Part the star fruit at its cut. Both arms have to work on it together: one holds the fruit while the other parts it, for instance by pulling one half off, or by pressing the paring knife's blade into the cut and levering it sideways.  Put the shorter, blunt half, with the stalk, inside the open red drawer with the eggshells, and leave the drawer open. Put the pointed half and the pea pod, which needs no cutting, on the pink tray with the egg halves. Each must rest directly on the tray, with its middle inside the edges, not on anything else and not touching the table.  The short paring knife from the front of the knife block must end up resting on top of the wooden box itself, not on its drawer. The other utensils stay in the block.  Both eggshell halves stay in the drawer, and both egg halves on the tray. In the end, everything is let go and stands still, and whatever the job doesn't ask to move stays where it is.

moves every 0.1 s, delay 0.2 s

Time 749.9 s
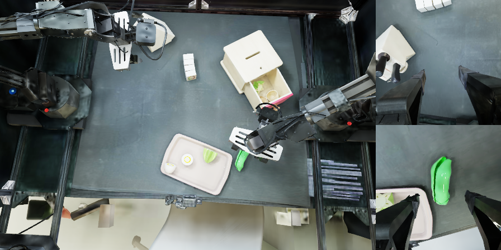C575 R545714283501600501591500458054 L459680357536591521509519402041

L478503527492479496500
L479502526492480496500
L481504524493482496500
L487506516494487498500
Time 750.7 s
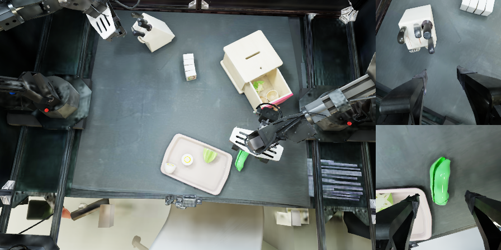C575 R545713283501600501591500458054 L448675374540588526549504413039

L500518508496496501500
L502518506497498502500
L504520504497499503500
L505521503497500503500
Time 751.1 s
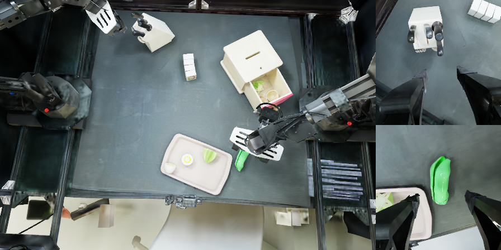C575 R545713283501600501591500458054 L447677377540588527554501416039

L505521503497500503500
L504519502497500503500
L503517501497500503500
L502515500497500503500
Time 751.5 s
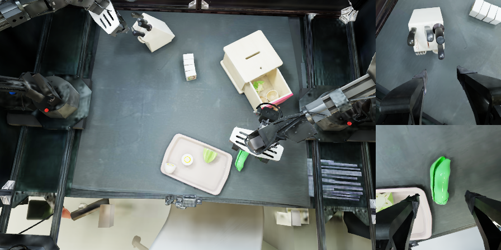C575 R545713283501600501591500458054 L449679378540588527554501416039

L501514500497500503500
L501514499497500503500
L501514500497500503500
L501514499497500503500
L501514499497500503500
L501514499497500503500
L501514499497500503500
L501514500497500503500
L501514500497500503500
L501514499497500503500
L501514499497500503500
L501514499497500503500
L501514499497501503500
L501514499497501503500
L501510500
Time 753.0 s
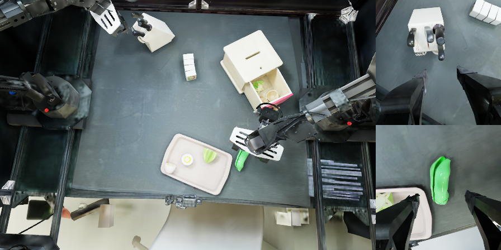C575 R545713283501600501591500458054 L449680378539588526554501416039

L501508501
L501509501
L500506501
L500505500
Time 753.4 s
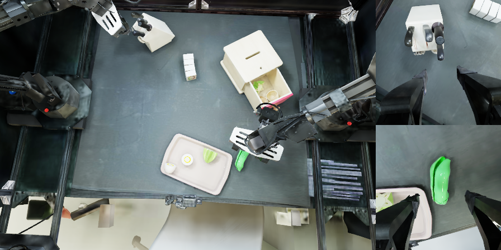C575 R545713283501600501591500458054 L449681378538589525554500416039

L500505500
L499505500
L500505500
L500505500
R500509500 L502513501
R499517499 L504521501
R500529500 L508532505
R501536500 L513538507
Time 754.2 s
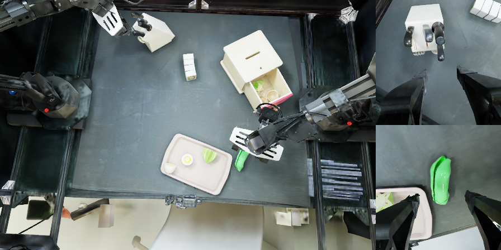C575 R545715283500600501591500458054 L449684378538589525554500416039

R501527500 L510528505
R501520500 L508520503
R502517501 L508518502
R502514501 L507516501
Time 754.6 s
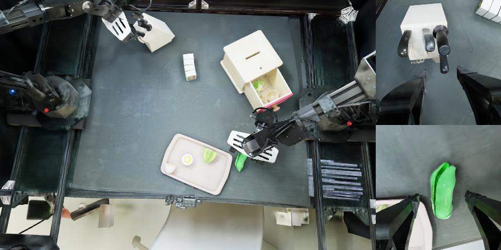C575 R544724282500600500591500458054 L453693381538589525554500416039

R502511501 L505512500
R502507501 L503508499
R502505501 L502506498
R502504501500500499460 L501505497499501502461
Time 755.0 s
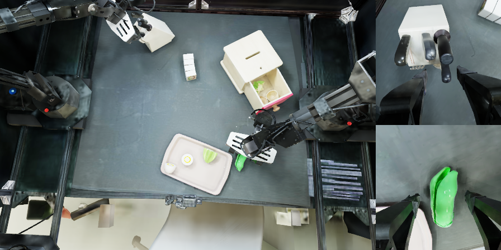C575 R544727282500600500591500458054 L454696382538589525555500416039

R502504501501500499460 L501505497499501502461
R502503501501500499460 L501503498499501501476
R502503501501500499469 L501502499499500501489
R502503501500501499469 L501502499499500501489
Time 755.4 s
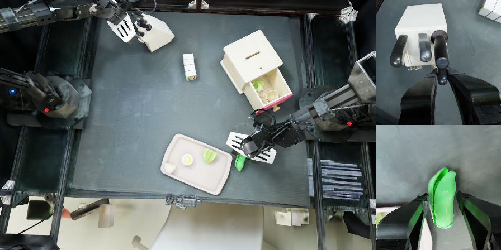C575 R544727282499600500591501458032 L455697382537589524554501416011

R502503501500501499469 L501502499500500501489
R502500500 L500499499
R502498501 L500495500
R502492501 L497489499500499499490
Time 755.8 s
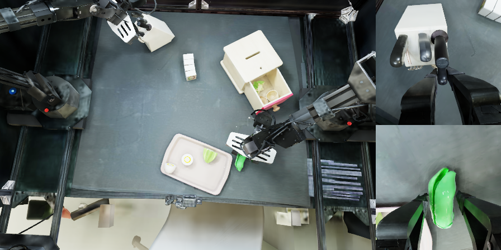C575 R544727282499600500591501458032 L455697382537590525554501416011

R502486501 L496482498
R499481500 L494476496
R497478499 L491474495
R496477498 L488470493
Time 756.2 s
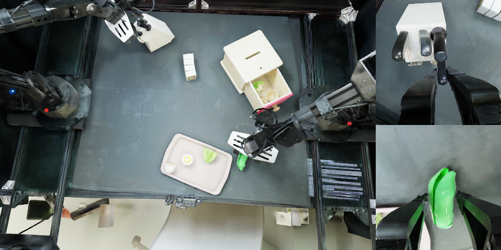C575 R546724283502600501591499458032 L452693380537590524554501416011

R496478499 L486467492
R496478498 L483464490501499498490
R496478498 L483463490
R496484498 L488473494
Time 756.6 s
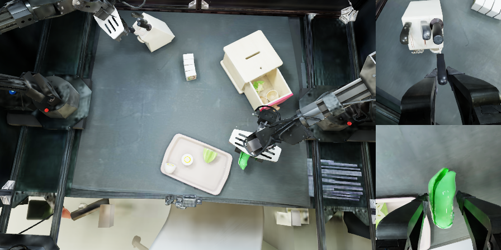C575 R546718283502600501591499458032 L447682376537589525554501416011

R496486498 L489477494502499497490
R496488498 L489478494503500496490
R495487498 L489478494503500496490
R495489498 L490483495502500497490
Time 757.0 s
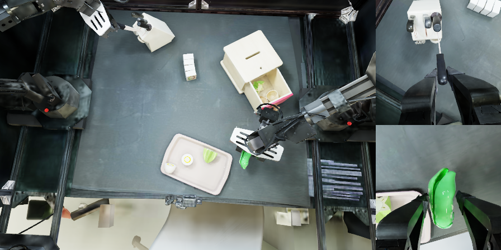C575 R546714283502600501591499458032 L442673373541587527554500416011

R496490498 L493486496
R496492498 L495489498501499499490
R496493498 L496490499501499499490
R496492498 L497491499501500499490
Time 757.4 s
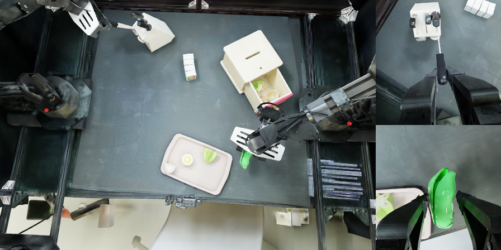C575 R546712283502600501591499458032 L439669371543586528554500416011

R496492498 L497491500501500498490
R496492498 L497491500
R496493498 L497491500501499499490
R495493498 L498493500
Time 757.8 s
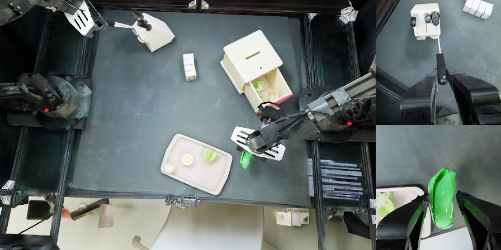C575 R546711283502600501591499458032 L437666370545585529555500416011

R496494498 L500495501
R496495498 L501497501
R496495498 L502498502
R496495498 L502498502
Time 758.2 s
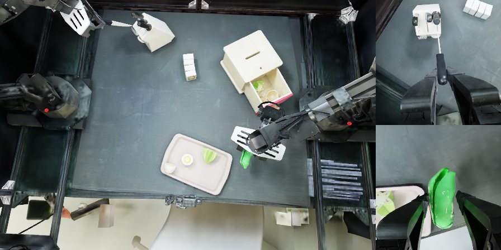C575 R546710283502600501591499458032 L436665370545584530555501416011

R496495498 L502498501
R496495498 L502498501
R496495498 L502498502
R497497499 L502498502
R497498499 L502498502
R498498499 L502498502
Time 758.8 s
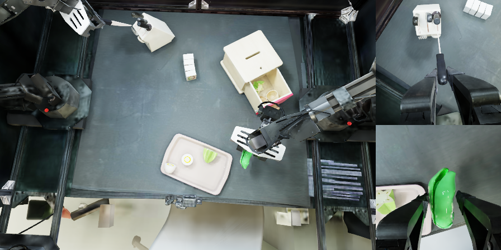C575 R545710283501600501591499458032 L436665370545584530555501416011

R497498499 L502498502
R497498499 L502499501
R497498499
R497498499
R497498499
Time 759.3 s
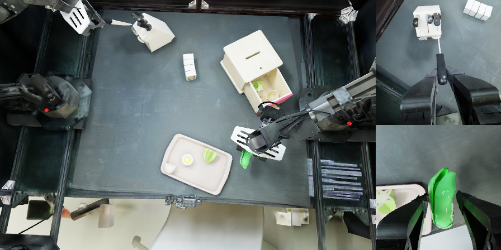C575 R545710283501600501591499458032 L436664370545584530555501416011

R499498499
R499499500
hold
hold
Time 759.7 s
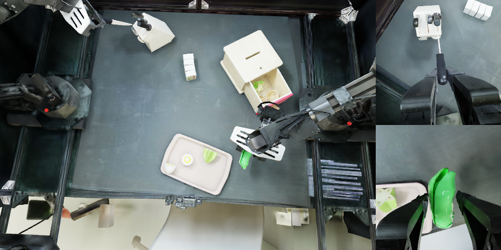C575 R545709282501600501591500458032 L437664370545584530555501416011

R497499499500497500490 L506498500503501497490
R494500497500494500490 L512497501505501495490
R489501495500489500490 L525494500508503490490
R486503494501485499490 L534493499510504487490
R490504496501489499490 L525496499507503490490
R490504497501490499490 L527499498505504492490
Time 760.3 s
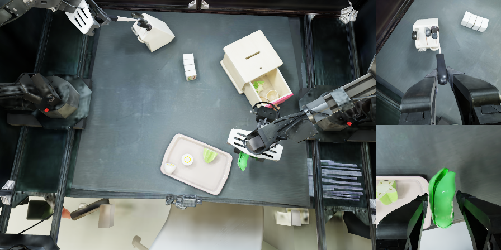C575 R541709281500600500595500469032 L444661371554576536554501416011

R489503496501489499490 L532500500505504491490
R488503496501488499490 L537500499506505490490
R488503495500488500490 L539504498504506493490
R487503496500488500490 L539507498503507495490
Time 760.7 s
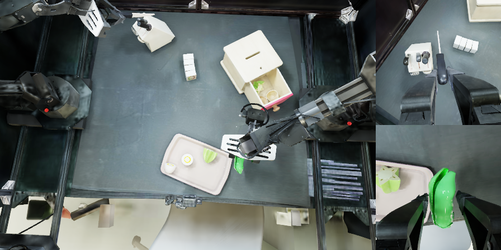C575 R537709279500600500598500482032 L456659370565566538550500414011

R487504496501488499490 L540510498502507496490
R491503498501493499490 L527504499502505497490
R491503498500493499490 L528503498502505497490
R490503498500490500490 L534503499502505497490
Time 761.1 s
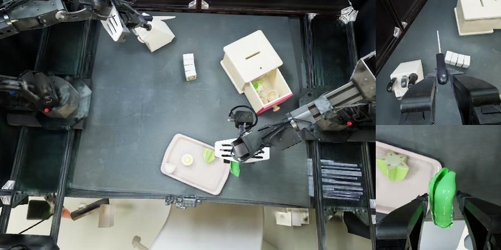C575 R533709277500600500600500496032 L468663369570563534544499410011

R487502497500488500490 L541505498502507496490
R490502499501493500490 L528502497502505497490
R490502499501493499490 L527500499502504496490
R489503498501491499490 L533502498502504495490
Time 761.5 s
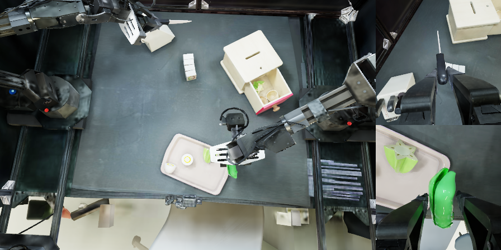C575 R530710275500600500600500508032 L480665369574560530539499408011

R487503498501489500490 L540503498502505494490
R490502499500492500490 L528500497502504496490
R490502499500492500490 L528499498503504495490
R488502499500491500490 L533500499503504494490
